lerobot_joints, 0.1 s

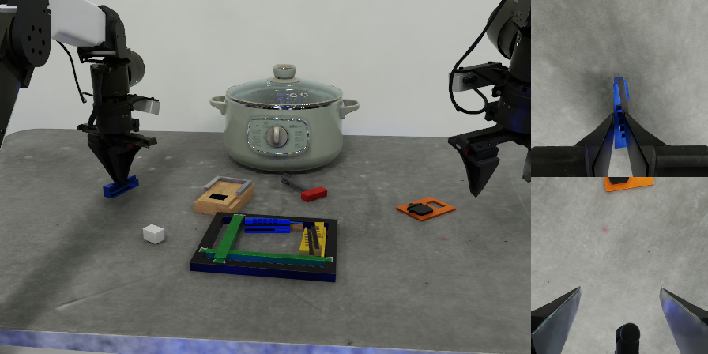R joints 5 81 66 -59 2 -22, 300 -283 120, 25 1 -97, 42 -90 10, 78. L joints -2 134 118 -73 -1 27, 459 286 38, -1 0 -100, -48 -88 0, 9. Camera -338 -46 368, 93 9 -37, 10 -99 0
{"right_j1.pos": 5.2, "right_j2.pos": 80.9, "right_j3.pos": 66.1, "right_j4.pos": -58.7, "right_j5.pos": 1.6, "right_j6.pos": -21.6, "right_grip.pos": 88, "left_j1.pos": -2.0, "left_j2.pos": 133.7, "left_j3.pos": 117.7, "left_j4.pos": -72.6, "left_j5.pos": -0.9, "left_j6.pos": 26.8, "left_grip.pos": 10}

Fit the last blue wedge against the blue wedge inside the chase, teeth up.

{"right_j1.pos": 5.2, "right_j2.pos": 80.9, "right_j3.pos": 66.1, "right_j4.pos": -58.7, "right_j5.pos": 1.6, "right_j6.pos": -21.6, "right_grip.pos": 89, "left_j1.pos": -5.6, "left_j2.pos": 130.5, "left_j3.pos": 115.7, "left_j4.pos": -73.2, "left_j5.pos": -0.6, "left_j6.pos": 12.9, "left_grip.pos": 0}
